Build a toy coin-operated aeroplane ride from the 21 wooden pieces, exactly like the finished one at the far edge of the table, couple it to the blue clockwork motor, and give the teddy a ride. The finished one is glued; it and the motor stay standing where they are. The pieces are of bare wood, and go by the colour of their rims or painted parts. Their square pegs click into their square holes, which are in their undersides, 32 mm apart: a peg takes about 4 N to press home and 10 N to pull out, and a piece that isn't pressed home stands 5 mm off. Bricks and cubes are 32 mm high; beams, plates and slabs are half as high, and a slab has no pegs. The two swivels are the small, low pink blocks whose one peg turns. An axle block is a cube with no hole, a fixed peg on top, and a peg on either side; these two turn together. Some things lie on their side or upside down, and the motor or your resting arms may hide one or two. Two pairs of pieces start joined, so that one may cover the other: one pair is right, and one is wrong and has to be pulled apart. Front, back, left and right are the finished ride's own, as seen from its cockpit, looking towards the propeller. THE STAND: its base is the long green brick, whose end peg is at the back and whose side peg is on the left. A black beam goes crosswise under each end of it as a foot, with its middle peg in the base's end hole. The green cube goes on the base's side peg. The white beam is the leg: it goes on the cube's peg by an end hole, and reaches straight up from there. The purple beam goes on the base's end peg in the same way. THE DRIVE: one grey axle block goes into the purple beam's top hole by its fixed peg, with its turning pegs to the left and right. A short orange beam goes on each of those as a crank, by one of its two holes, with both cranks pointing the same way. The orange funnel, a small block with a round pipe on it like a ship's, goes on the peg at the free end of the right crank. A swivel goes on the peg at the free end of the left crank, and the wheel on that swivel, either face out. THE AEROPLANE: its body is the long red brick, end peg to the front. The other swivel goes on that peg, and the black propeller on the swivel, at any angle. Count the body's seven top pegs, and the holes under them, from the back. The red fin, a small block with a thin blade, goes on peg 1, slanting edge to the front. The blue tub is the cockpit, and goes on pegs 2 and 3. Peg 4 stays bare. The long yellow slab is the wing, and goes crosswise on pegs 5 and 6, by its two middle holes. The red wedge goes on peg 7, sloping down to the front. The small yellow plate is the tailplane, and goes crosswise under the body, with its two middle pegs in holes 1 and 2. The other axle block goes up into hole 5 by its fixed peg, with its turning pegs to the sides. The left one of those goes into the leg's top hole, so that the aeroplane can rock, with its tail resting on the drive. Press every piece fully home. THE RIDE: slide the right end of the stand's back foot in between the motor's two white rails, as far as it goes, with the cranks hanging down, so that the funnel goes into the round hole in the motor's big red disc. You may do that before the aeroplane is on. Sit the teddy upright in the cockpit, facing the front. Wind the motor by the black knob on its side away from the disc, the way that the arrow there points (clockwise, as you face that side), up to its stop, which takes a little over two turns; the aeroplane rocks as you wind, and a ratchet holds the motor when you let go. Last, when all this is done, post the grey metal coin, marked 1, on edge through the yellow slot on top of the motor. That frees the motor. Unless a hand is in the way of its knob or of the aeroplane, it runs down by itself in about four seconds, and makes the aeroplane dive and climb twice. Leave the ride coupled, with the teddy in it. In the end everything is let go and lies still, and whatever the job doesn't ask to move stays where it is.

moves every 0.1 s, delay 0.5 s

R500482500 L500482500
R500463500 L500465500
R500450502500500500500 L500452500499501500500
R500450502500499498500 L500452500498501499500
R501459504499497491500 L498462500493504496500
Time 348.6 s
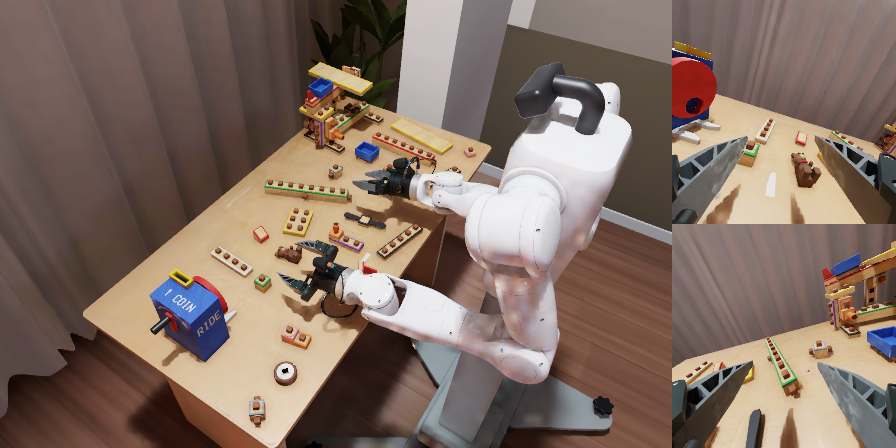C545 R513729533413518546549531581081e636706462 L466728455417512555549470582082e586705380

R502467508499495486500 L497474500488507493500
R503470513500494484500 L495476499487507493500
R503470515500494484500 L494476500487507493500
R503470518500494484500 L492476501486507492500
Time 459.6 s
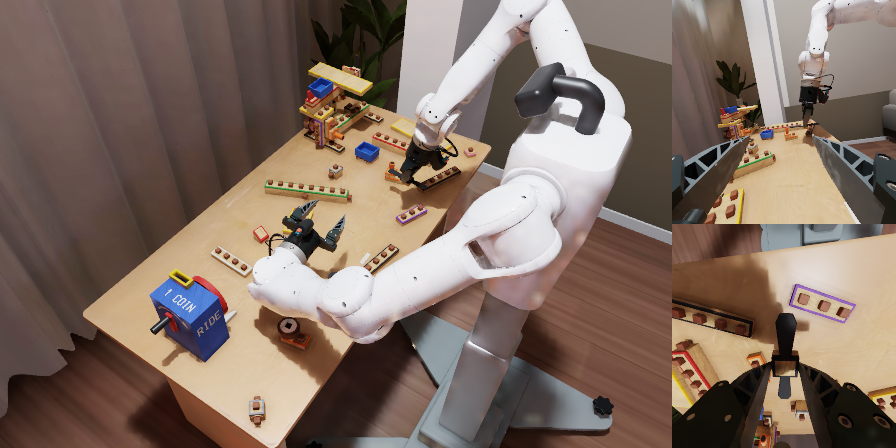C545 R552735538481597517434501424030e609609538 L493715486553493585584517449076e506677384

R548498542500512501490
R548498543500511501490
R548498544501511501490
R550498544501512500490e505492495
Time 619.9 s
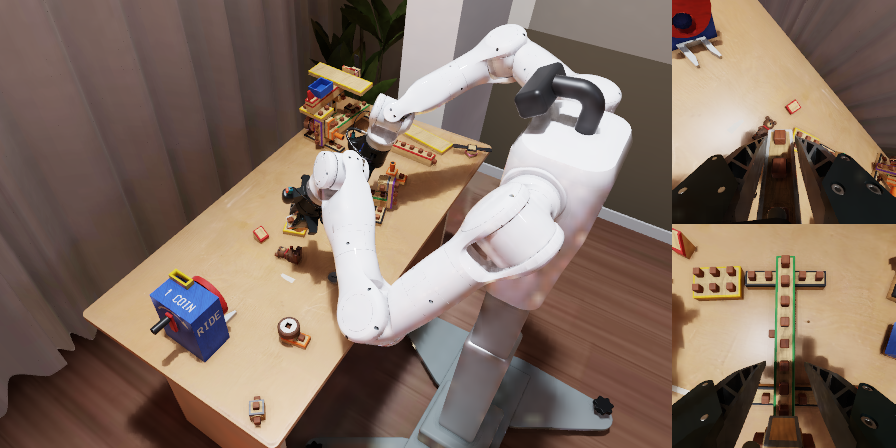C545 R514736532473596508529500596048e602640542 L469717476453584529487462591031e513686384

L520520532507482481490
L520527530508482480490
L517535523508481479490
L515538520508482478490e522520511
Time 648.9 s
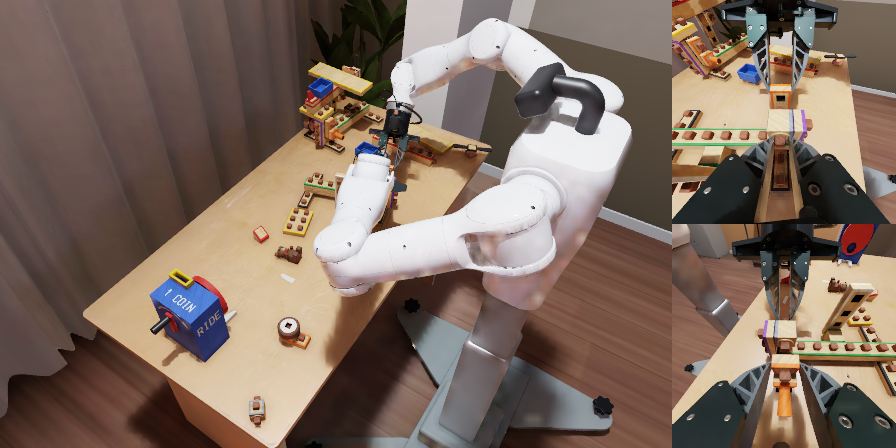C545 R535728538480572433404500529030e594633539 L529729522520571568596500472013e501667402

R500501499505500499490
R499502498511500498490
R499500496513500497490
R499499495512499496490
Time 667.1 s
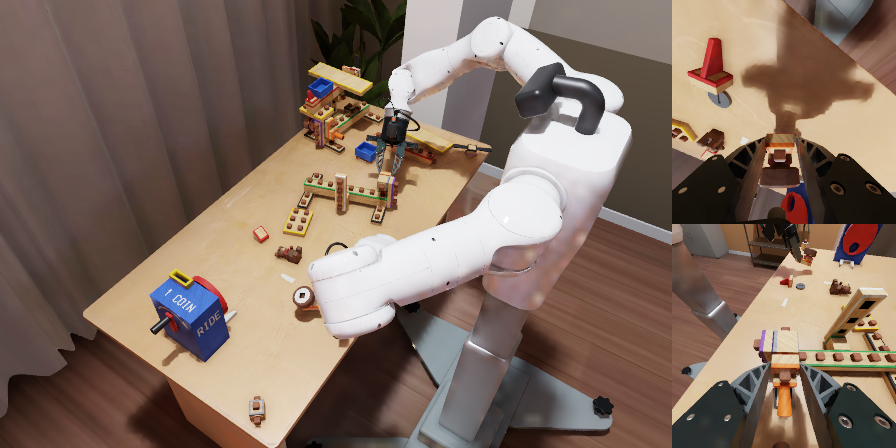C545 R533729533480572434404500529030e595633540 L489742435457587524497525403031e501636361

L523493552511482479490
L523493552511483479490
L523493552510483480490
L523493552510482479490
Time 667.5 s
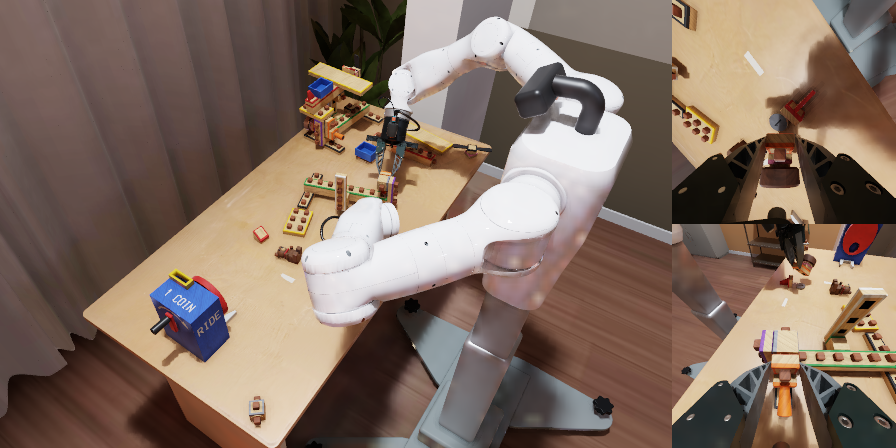C545 R533729533480572434404500529030e595633540 L499738456479593529530535411031e497641370

L524493552511482479490
L523494550510482479490
L525495550510483478490
L522495545509484480490
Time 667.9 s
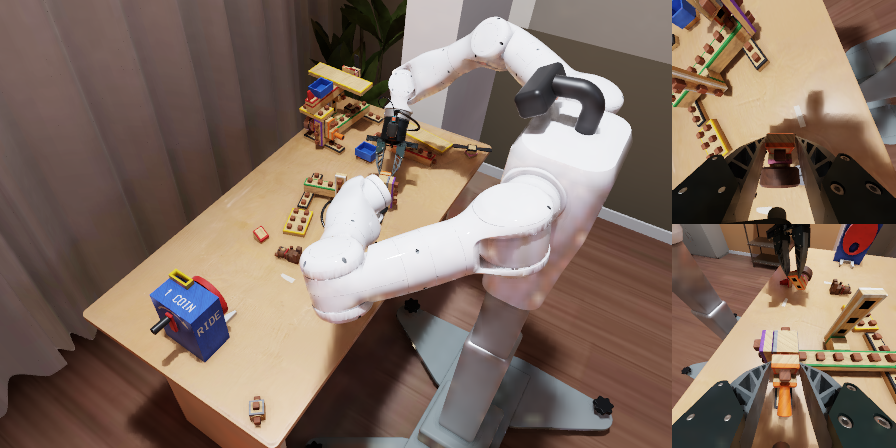C545 R533729533480572434404500529030e595633540 L509735477499591541562533428031e497651378

L520496540508486483490
L515497530506489487490
L512499523504492490490
L505500512502496495490
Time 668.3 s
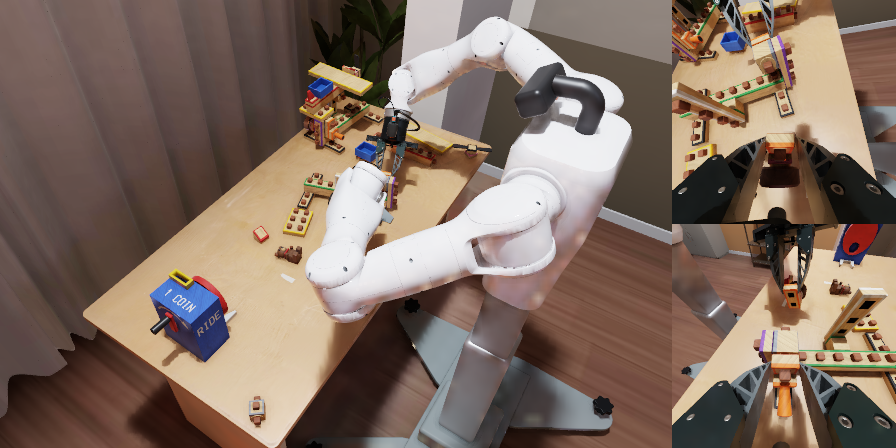C545 R533729533480572434404500529030e595633540 L519732498513582555585519451031e499663386

L502500504
hold
hold
hold
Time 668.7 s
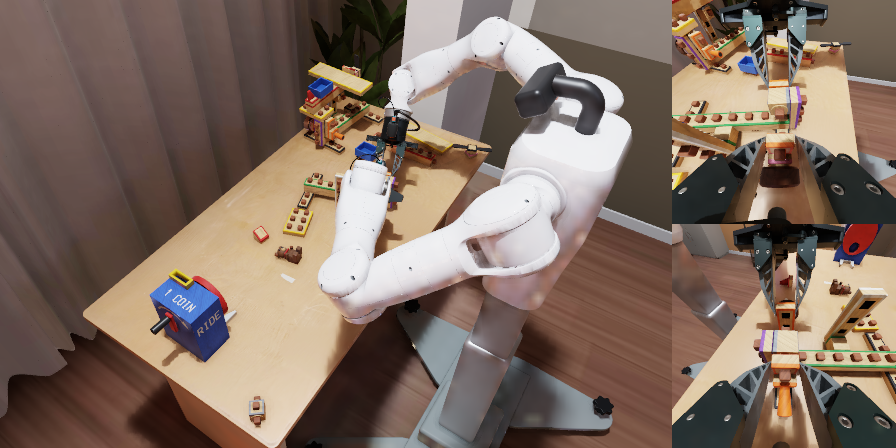C545 R533729533480572434404500529030e595633540 L526730513520572566595503469031e504674392

L500500504
L500499507499499499490
L501498507
L500498506
L500500504
L500500503e496494504
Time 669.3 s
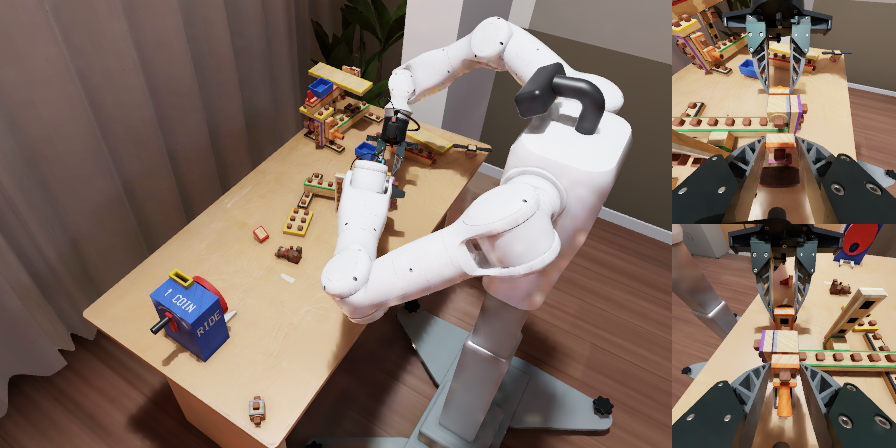C545 R533729533480572434404500529030e595633540 L527729515520571568596500471031e505676394

L500500503e496493504
L500500502
L500501502
L501501502
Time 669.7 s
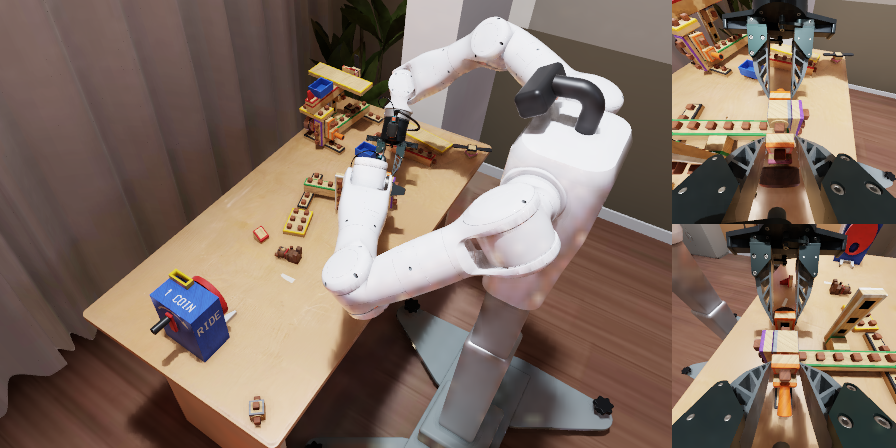C545 R533729533480572434404500529030e595633540 L528729518521571567596499472031e506677396

L501501502
L501501503
L501500504e497494505
L501500503e497494503
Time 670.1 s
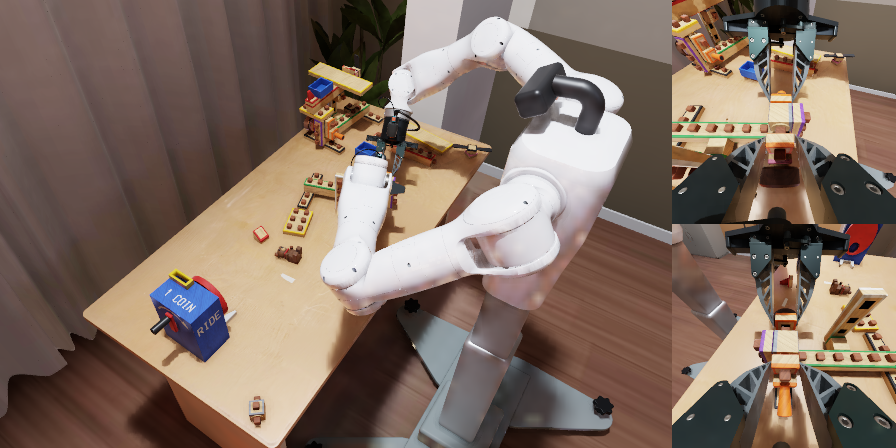C545 R533729533480572434404500529030e595633540 L528729519520571567596499472031e505675398

hold
hold
hold
L500500502
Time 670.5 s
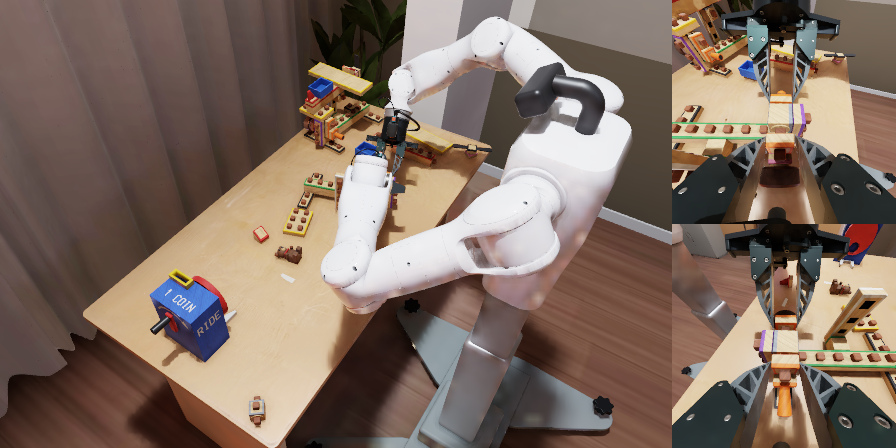C545 R533730533480572434404500529030e595633540 L528729520520571567596499472031e505675398

L501500503
L501500504
L501499505
L502499505
L502499505
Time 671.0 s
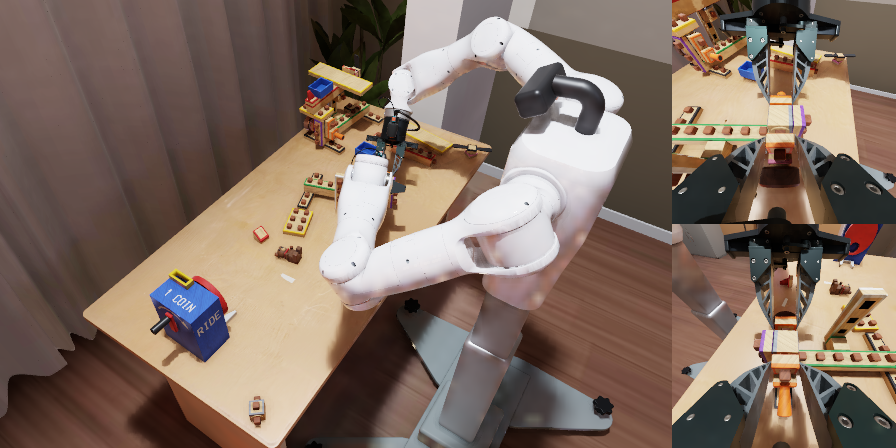C545 R533730533480572434404500529030e595633540 L528729520520571567596499472031e504674399

L502499503
L502499502e498495503
L502499502e498495502
L501499502
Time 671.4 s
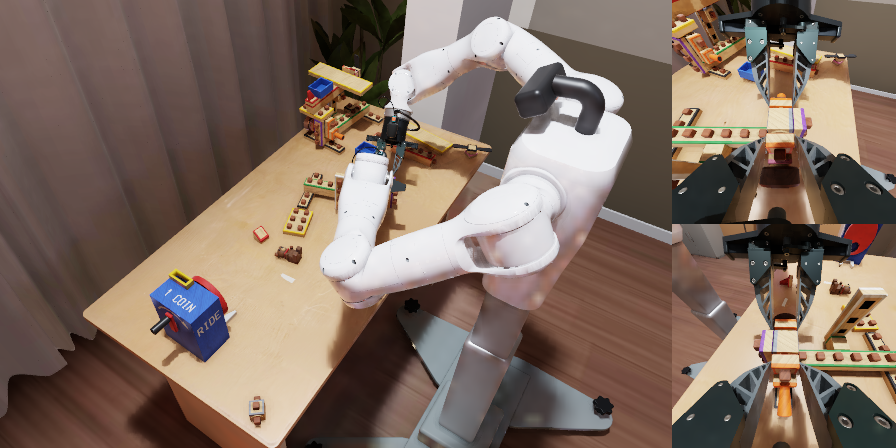C545 R533729533480572434404500529030e595633540 L529729521520571567596499472031e505674401

L501499502
L502499502
L502499502
L501499502
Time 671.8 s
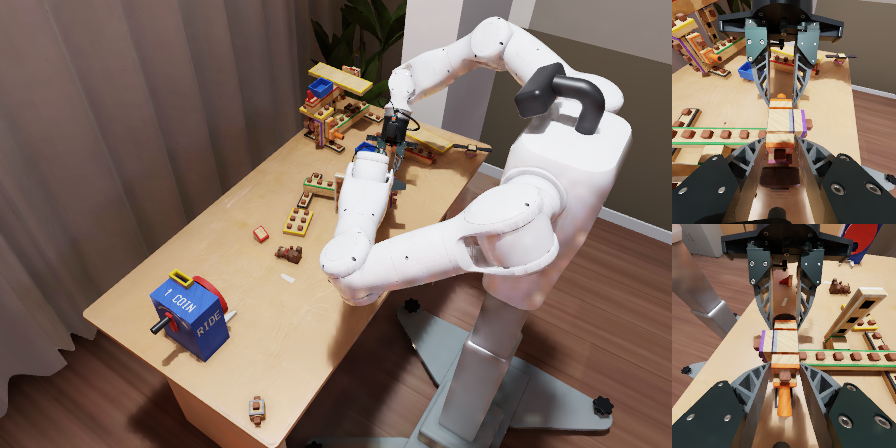C545 R533729533480573434404500529030e595633540 L529729522520572567596499472031e504673402

L501499502
L502499502
L502499502
L502499502
L502499502
L500500501
L499501500
L500500500500500500520
L500500500500500500520
L500500500500500500517
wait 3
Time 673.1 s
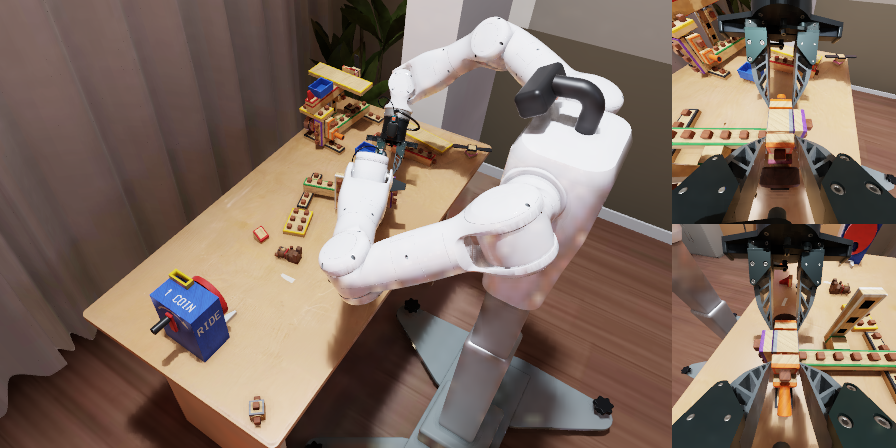C545 R533729533480573434404500529030e595633540 L529729522520571567596499472031e504673402

hold
R500500500501500500520
R500500500501500500520
R500500500500501500517
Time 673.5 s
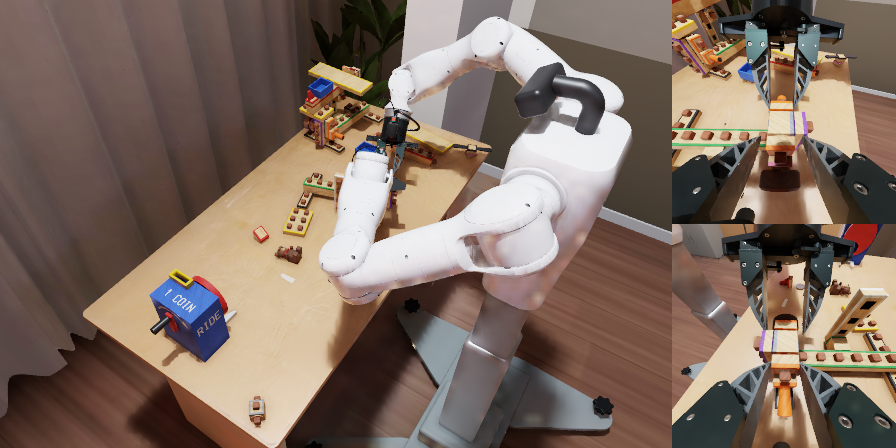C545 R533729532480572434404500529030e595633540 L529729522520571567596499472049e504673402

R500499502
R499499502
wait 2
L498492493
L495485485
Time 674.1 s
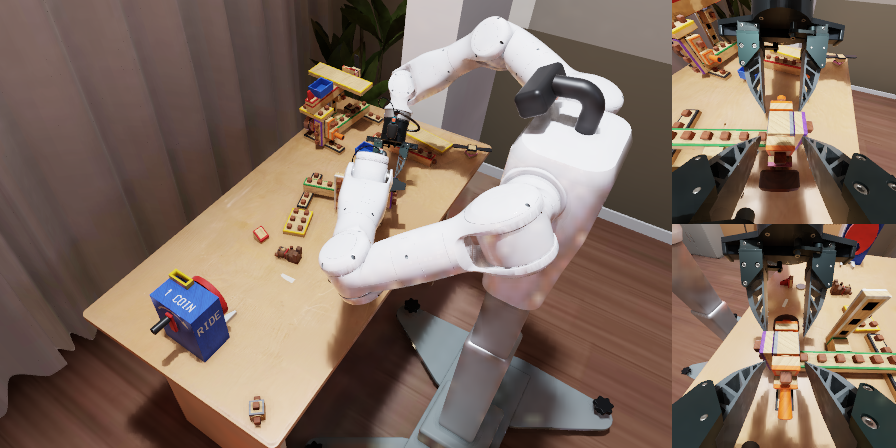C545 R533730532480572434404500529049e595632540 L529729522520571567596499472049e504673402

L481483480501494500500
L470486477501489501500
L455500476500483500500e499499470
L445510478500479500500e502503473
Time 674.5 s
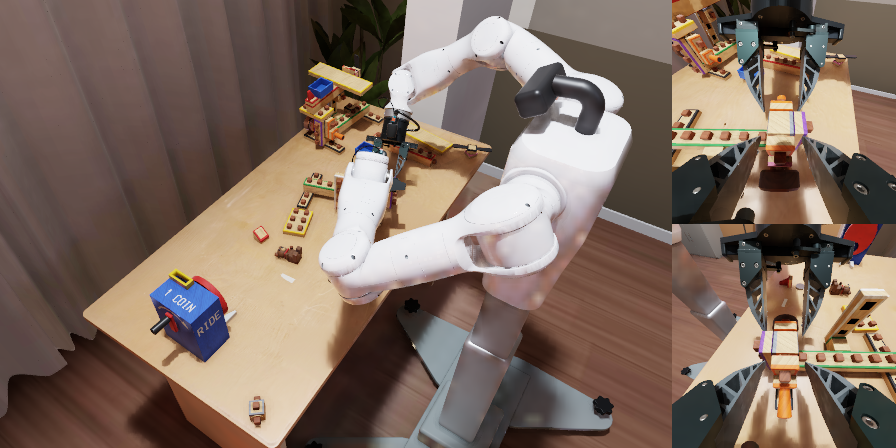C545 R532729532480573434404500529049e595632540 L529729522521572567596499472049e504673401

L439516479500476501500
L440517481500476500500
L441519480500476499500
L439518480500475500500
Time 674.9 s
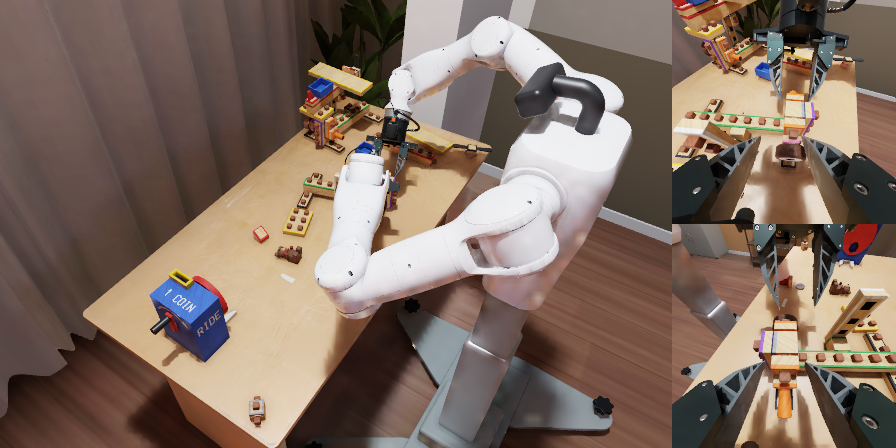C545 R532729532480573434404500529049e595632540 L520724514513571569598499483049e503672392

L440519480500475500500
L440518481501476500500
L442518481501477500500
L443518481500477500500
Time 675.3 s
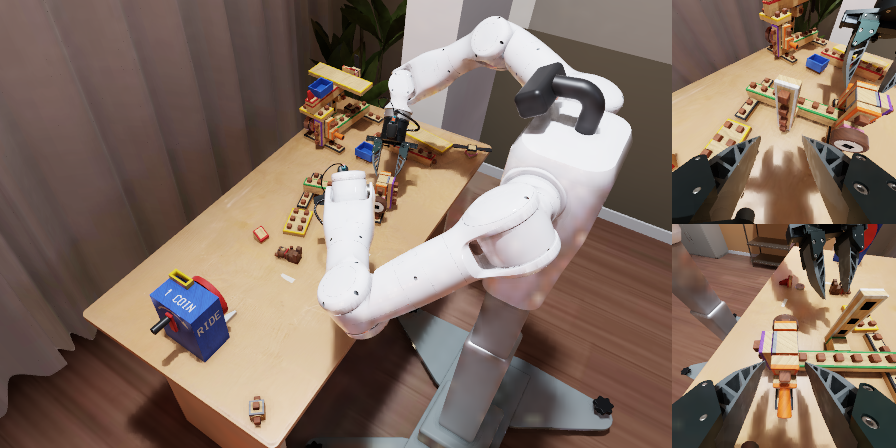C545 R532729532480573434404500529049e595632540 L496730506489571569599500516049e504674384

L452515485500480500500
L461512489500484500500
L472508492500488500500
L477506493501491500500e505508509
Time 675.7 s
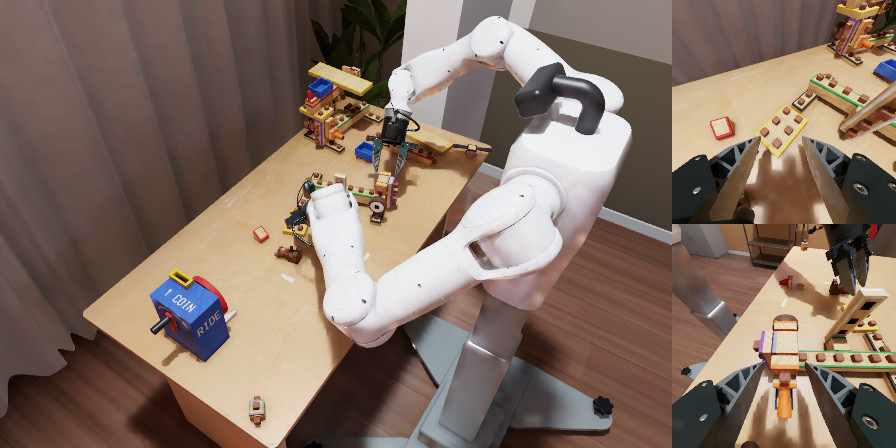C545 R532729532480573434404500529049e595632540 L474736499468571563589500545049e507678382

L488503497501495500500e505506505
L496503498
hold
hold
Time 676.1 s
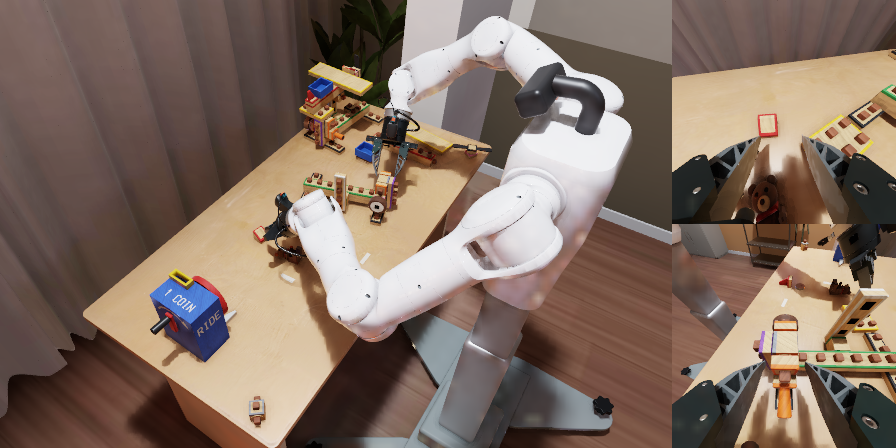C545 R532729532480573434404500529049e595632540 L452742492450571551572501569049e509681386

hold
hold
L495508505
L490516509500500499500
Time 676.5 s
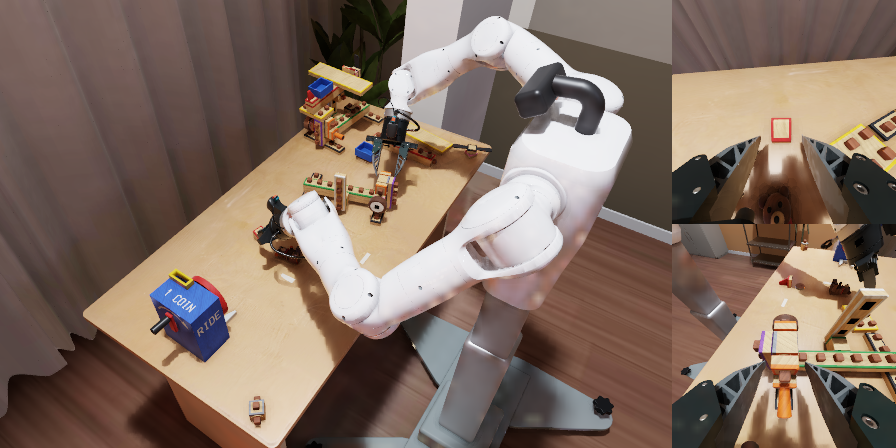C545 R532729532480573434404500529049e595632540 L448743491447570548568501574049e510682388

L489517510
L489514509
L492510507
L494508505
L496504503
L498502502
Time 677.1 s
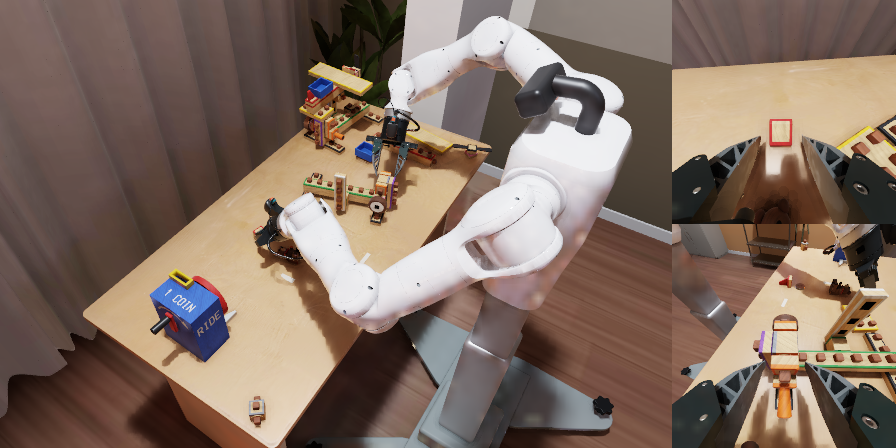C545 R532729532480573434404500529049e595632540 L446747493448571548568499574049e510683392

L499500501500501500460
L500500501500501500460
L500500500499500501464
L500500499499500501470
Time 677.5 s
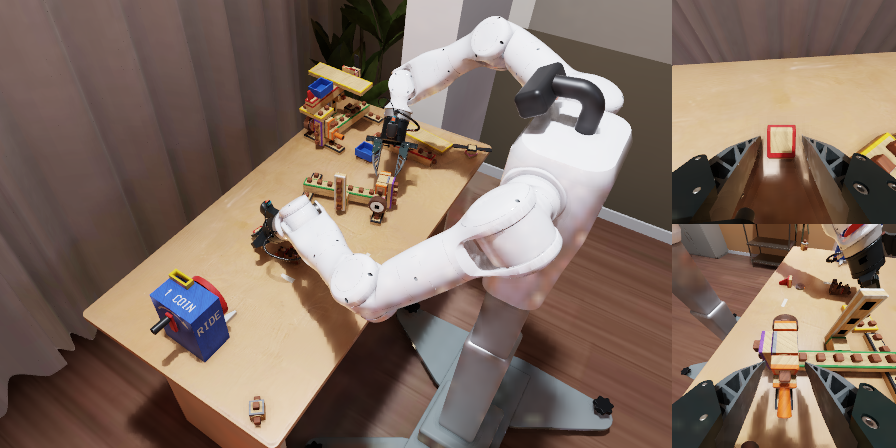C545 R532729532480573434404500529049e595632540 L443751496448571548567499574049e510683397

L501500501500500500470
L501500501500500500470
hold
hold
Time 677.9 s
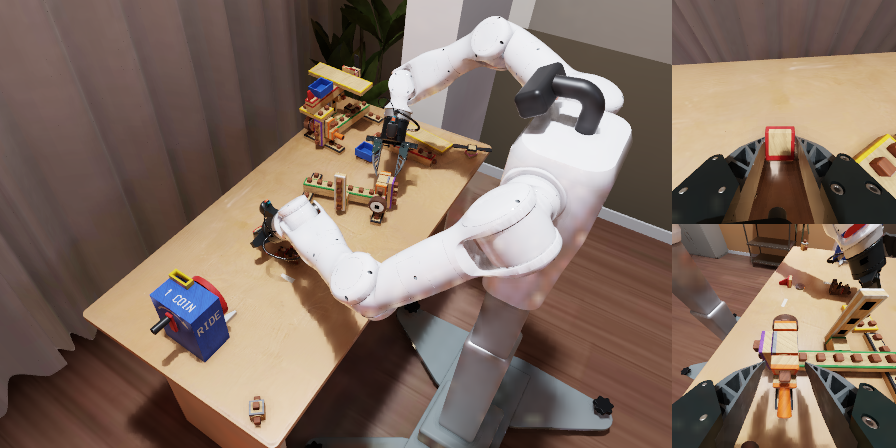C545 R532729532480573434404500529049e595632540 L443751496448571548568499574030e510682398

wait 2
L500490500
L500480499
L509469499
L519464498
L541475498
L555487496
L565499495
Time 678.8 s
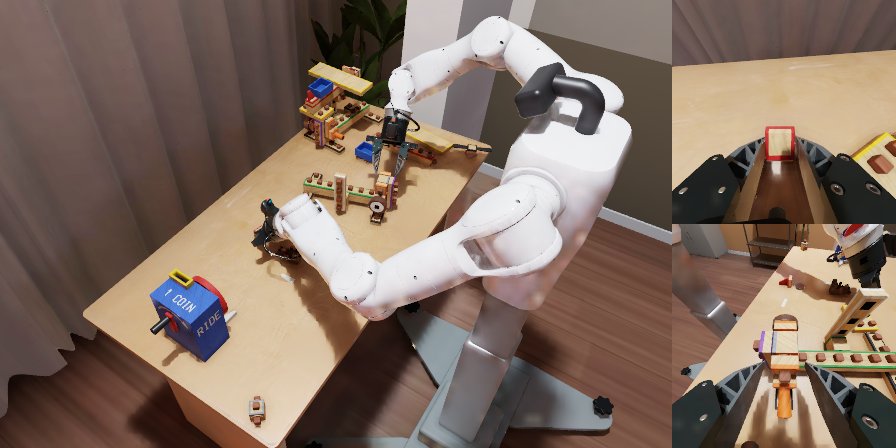C545 R532729532480573434404500529049e595632540 L443750496448571547568500573030e510682397

L565501495e524523483
L562508495e526524487
L560513496
L544521497
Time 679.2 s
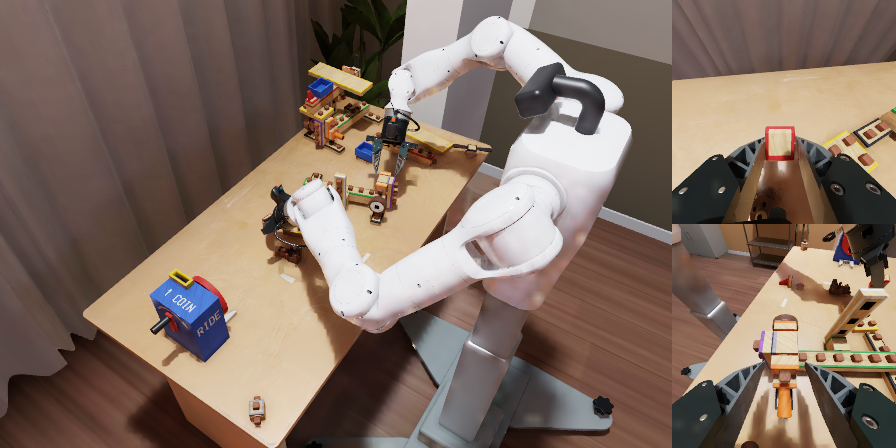C545 R532729532480573434404500529049e595632540 L454738495447571547567501574030e511683390

L532527498
L516527498
L508524498
L501515498
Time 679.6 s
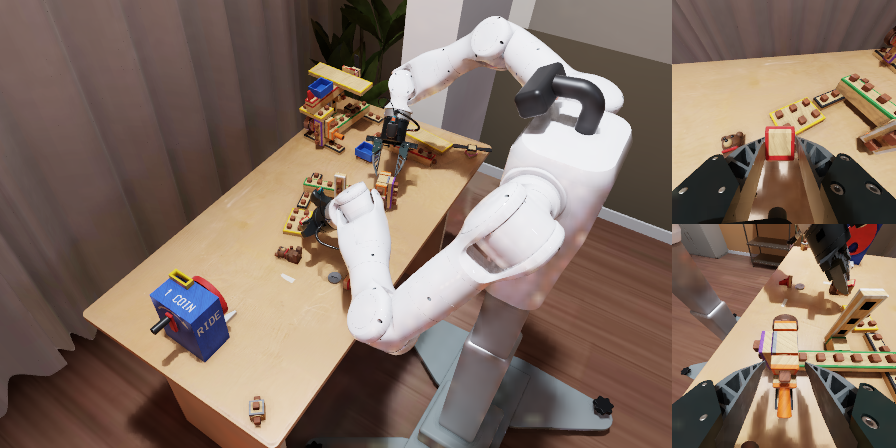C545 R532729532480573434404500529049e595632540 L478740493447570547567501574030e519691384

L501508499
L500504500
L500503500
L499502499500499500520
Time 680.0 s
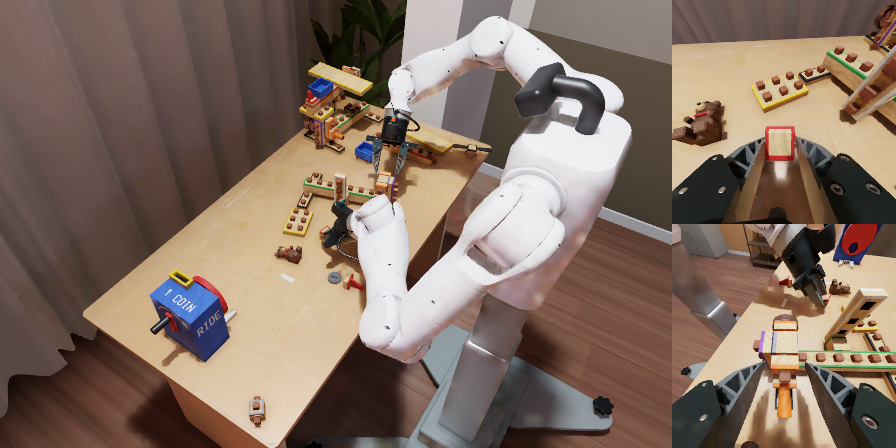C545 R532729532480573434404500529049e595632540 L489749492448571548568500574030e524695383

L500501499501499500520
L500501499500500500517
hold
hold
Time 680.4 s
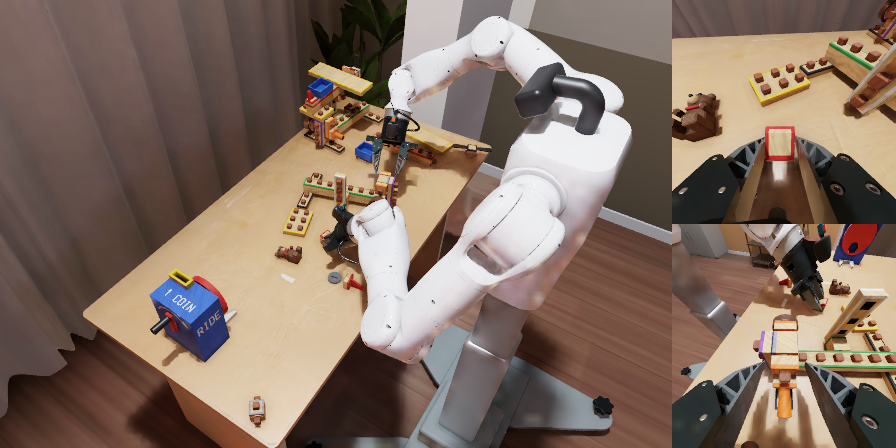C545 R532729532480573434404500529049e595632540 L489752492448571548568500574030e524696383

hold
hold
R502494506 L505493496
R503487512 L510485491
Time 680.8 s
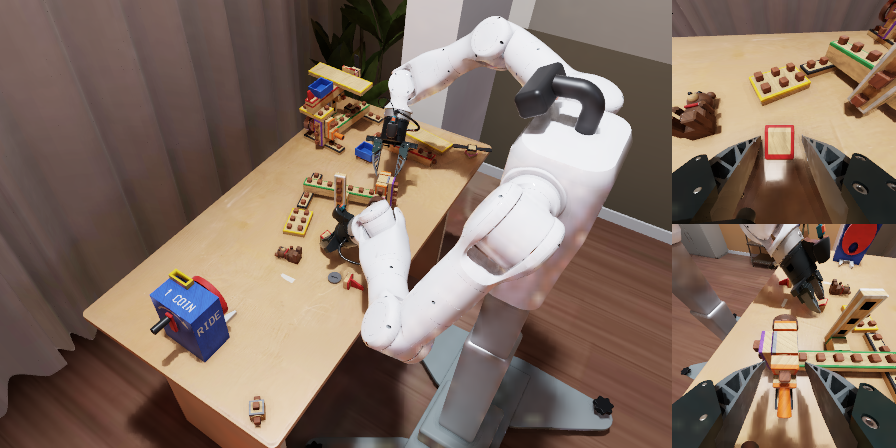C545 R532729532480573434404500529049e595632540 L490752492448571548567500574049e525696383

R505476517 L514482495501504500500
R507468518 L514481501501508500500
R510459513e525480506 L510485512500517500500
R512454506e531475505 L506487521500524500500
R509457500 L500489524500525501500e480483502
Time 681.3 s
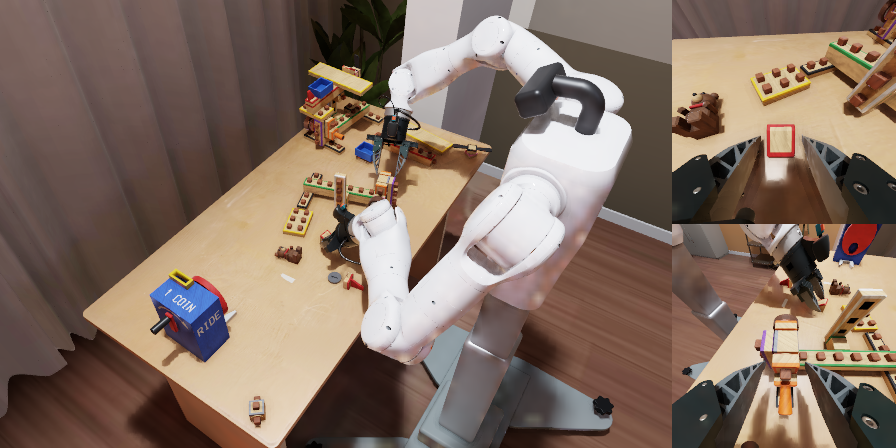C545 R533728534480573434404500529049e596631540 L491750491447571547567500574049e524695382

R508464499 L498491525500525502500e479482508
R508473499 L498493526500526501500
R507479500 L496493526499526502500
R504489500 L494493526499525502500
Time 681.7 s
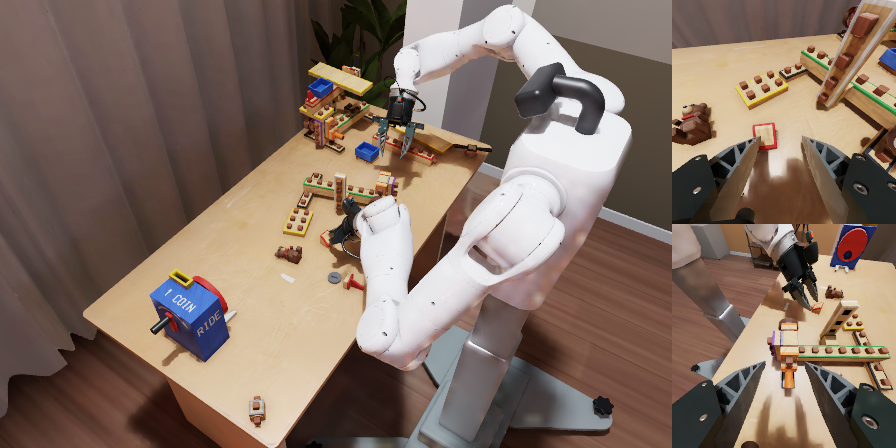C545 R537715539480573435404501530049e602626542 L497744494459571557580499560049e521692379

R502497499 L496493527500526502500
R502501499 L496493526500524502500
R502501499 L496494524499522502500
L497495520500518501500
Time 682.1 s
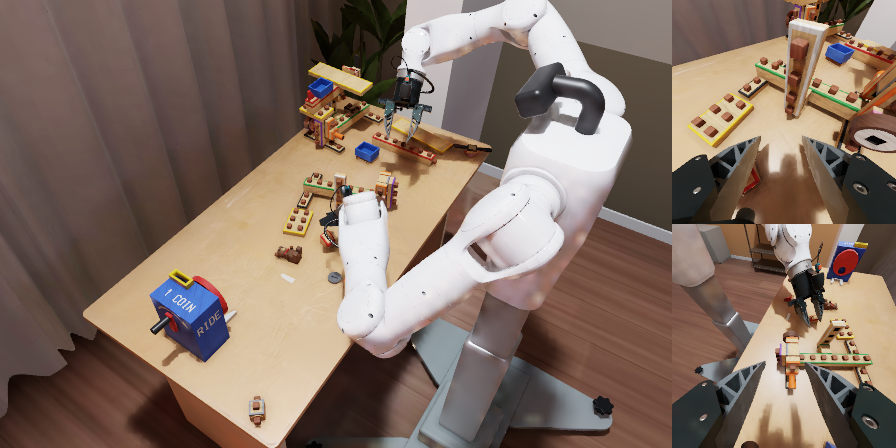C545 R540702539479572434405499530049e610619542 L499741504484570569597498524049e512684382

L496496516500514501500
L497499508499507501500
L497499504
hold
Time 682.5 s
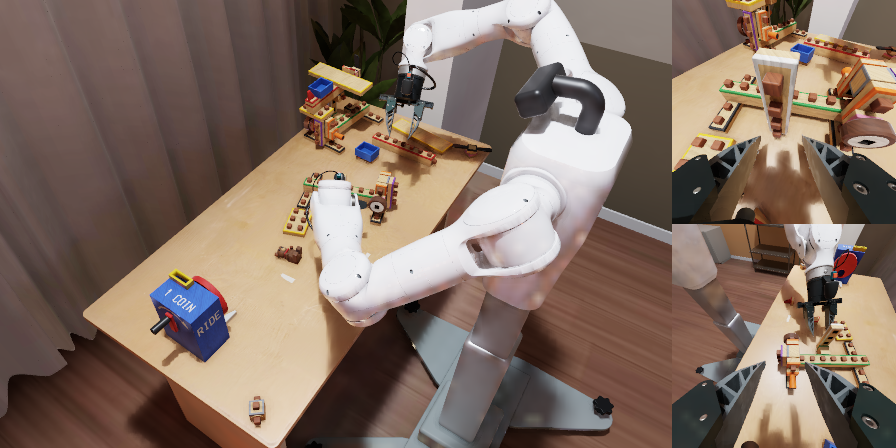C545 R540700539479572434404499530049e611617542 L499739513507570571600499492049e505675391

hold
hold
hold
L502508507
